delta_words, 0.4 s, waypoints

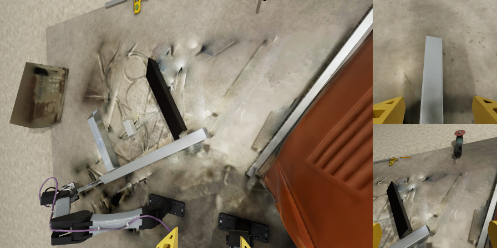R -55 228 -187, -7 44 89, 98 18 -2, 93. L -1013 646 -467, -71 62 -34, -45 -2 89, 55. Camera 696, -36 93 -4, 93 36 0

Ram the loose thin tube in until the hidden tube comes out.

R tipaway 0 L left 40 down 48 near 29 tipaway 1 cw 3 tipright 8 open 1
